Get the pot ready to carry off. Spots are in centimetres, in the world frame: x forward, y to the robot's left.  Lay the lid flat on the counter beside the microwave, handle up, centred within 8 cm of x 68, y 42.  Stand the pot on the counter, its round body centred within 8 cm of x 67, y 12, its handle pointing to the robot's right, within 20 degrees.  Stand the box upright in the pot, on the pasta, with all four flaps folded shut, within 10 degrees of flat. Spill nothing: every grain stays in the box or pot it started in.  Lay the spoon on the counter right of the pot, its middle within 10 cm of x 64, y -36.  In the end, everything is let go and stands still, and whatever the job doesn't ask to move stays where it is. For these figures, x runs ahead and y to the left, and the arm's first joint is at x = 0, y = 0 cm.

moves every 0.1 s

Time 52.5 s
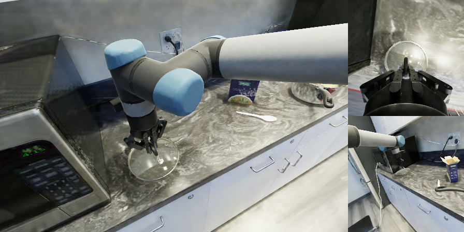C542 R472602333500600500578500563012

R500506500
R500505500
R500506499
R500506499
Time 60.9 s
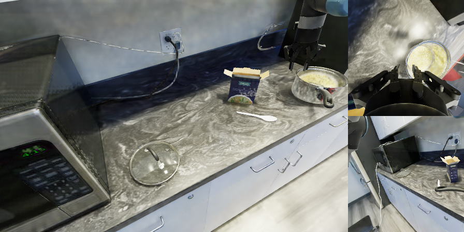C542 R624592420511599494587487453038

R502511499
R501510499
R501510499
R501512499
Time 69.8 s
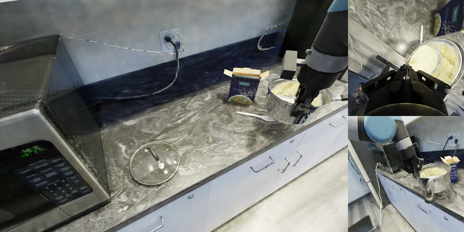C542 R582588349506599511545487588007

R466509493500482500493
R435516484500466500493
R413522474500454500493
R406523465500450500493
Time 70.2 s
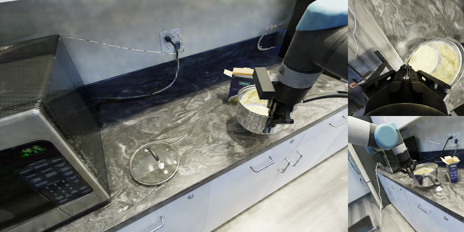C542 R559594342501599513504487599007

R417521464500455500493
R443514472500469501493
R473507487500486501493
R492501497500497501493
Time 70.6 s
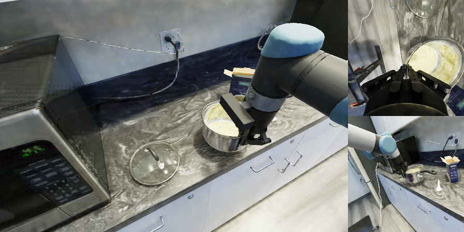C542 R541599333496599512470487595007

hold
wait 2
R499502501
R499504501
R499505501
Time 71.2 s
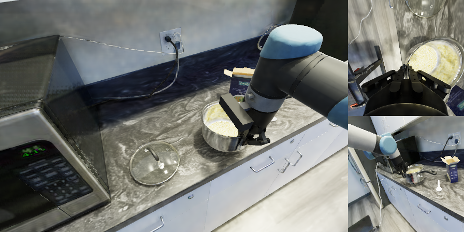C542 R540599333496599512470487595007

R500506500
R500506499
R501506499
R500505499
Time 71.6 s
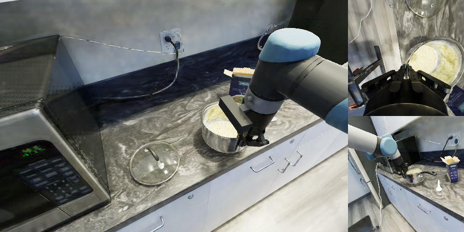C542 R540601334496599512470487595007

R501505499
R501505499
R501505499
R500505500
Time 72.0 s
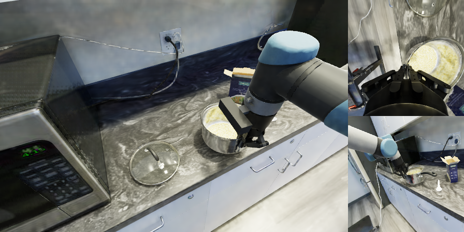C542 R540602334496599512470487595007

R501505500
R501505499
R501505499
R500505499
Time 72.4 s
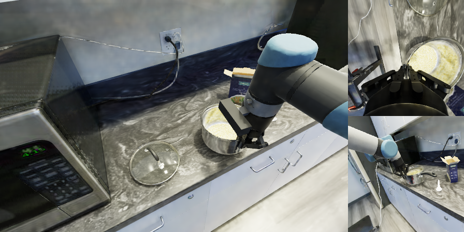C542 R540603334496599512470487595007

R500505500
R501504499
R501504499
R501503499
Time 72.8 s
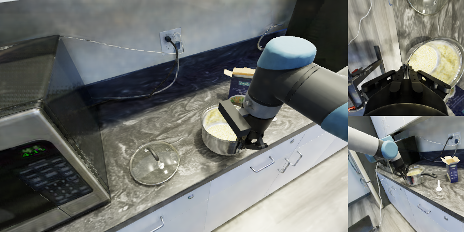C542 R540604333496599512470487595007

R500502500
hold
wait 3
R501500500500500499531
R501500499500500499531
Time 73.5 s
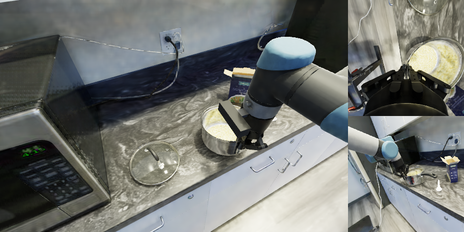C542 R540604334496599512470487595007

R501499499500500500531
R500498499500500500519
R500492499500500500506
R501487498
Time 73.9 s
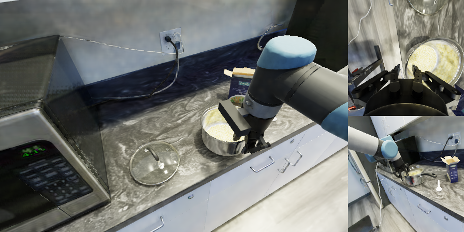C542 R540603333496599512470487595038

R501482497
R501482497
R500481498
R500482498
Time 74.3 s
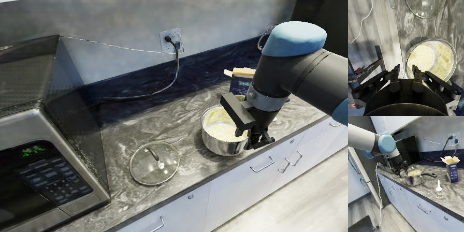C542 R541597332496599512470487595038

R500481498
R500483498
R500483498
R500483497
